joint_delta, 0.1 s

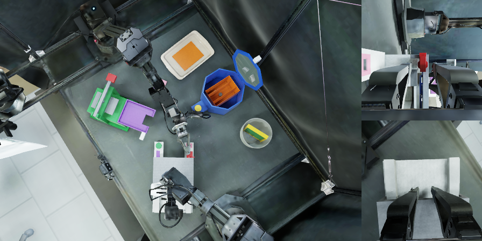R joints 18 -3 32 21 76 -135, -146 -251 110, -25 -35 -90, -82 57 0, 21. L joints 8 39 18 -158 58 79, 7 -138 101, -19 -98 0, 0 0 100, 32. Camera -63 -163 1283, 10 12 -99, 83 -56 1

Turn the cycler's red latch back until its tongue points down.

R490497501497497495499 L500501496499501497472
